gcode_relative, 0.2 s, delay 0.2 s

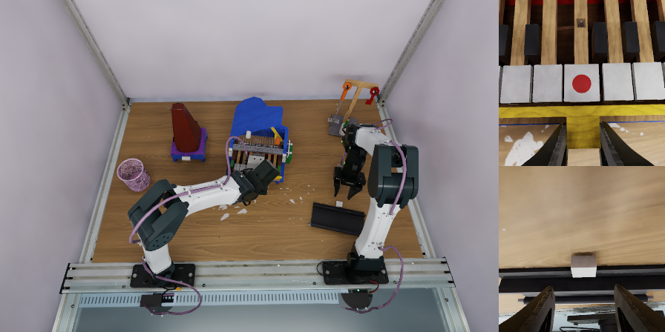R 257 -304 45, -47 12 -88, -26 -97 0, 42. L 309 10 80, 61 -9 -79, -15 -99 -1, 21. Camera -146 26 968, 50 0 -87, -1 -100 -1

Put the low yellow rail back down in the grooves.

T1 G91 G1 X0.0 Y0.0 Z0.0 A0.0 B0.0 C0.0 S42.2
T2 G91 G1 X-0.4 Y0.3 Z0.2 A0.1 B-0.1 C-0.2 S39.6
